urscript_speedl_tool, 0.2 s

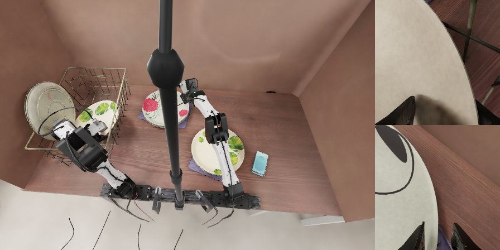R 8 885 804, -25 70 66, 83 -20 52, 20. L -429 838 477, 42 74 52, 58 22 -78, 44. Camera 964, 2 84 54, 100 -2 0

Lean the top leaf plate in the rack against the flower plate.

speedl(in_tool([0.000, 0.000, 0.000, 0.00, 0.00, 0.00]), a=5) # right
rq_move(203) # right
speedl(in_tool([0.006, -0.006, -0.013, -0.01, -0.02, 0.00]), a=5) # left
rq_move(151) # left
